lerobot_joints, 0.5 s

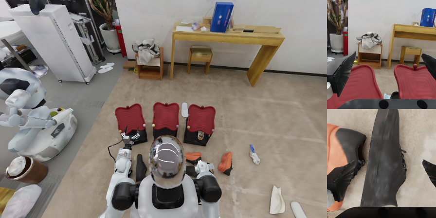R joints -87 81 40 111 86 -9 68, 250 -373 155, 23 -24 -94, -97 -13 -20, 93. L joints 82 -64 -34 -124 -30 -4 0, 500 235 597, 96 -18 19, -20 -98 7, 94. Camera -128 24 1557, 64 -4 -77, -7 -100 0
{"right_j1.pos": -86.9, "right_j2.pos": 81.5, "right_j3.pos": 40.1, "right_j4.pos": 111.5, "right_j5.pos": 85.6, "right_j6.pos": -9.5, "right_j7.pos": 68.3, "right_grip.pos": 100, "left_j1.pos": 81.7, "left_j2.pos": -64.3, "left_j3.pos": -34.0, "left_j4.pos": -124.4, "left_j5.pos": -29.6, "left_j6.pos": -3.8, "left_j7.pos": -0.3, "left_grip.pos": 100}

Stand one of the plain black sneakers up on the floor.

{"right_j1.pos": -83.3, "right_j2.pos": 76.3, "right_j3.pos": 35.6, "right_j4.pos": 100.4, "right_j5.pos": 88.3, "right_j6.pos": -3.9, "right_j7.pos": 62.3, "right_grip.pos": 100, "left_j1.pos": 81.7, "left_j2.pos": -64.3, "left_j3.pos": -34.0, "left_j4.pos": -124.4, "left_j5.pos": -29.6, "left_j6.pos": -3.8, "left_j7.pos": -0.3, "left_grip.pos": 100}
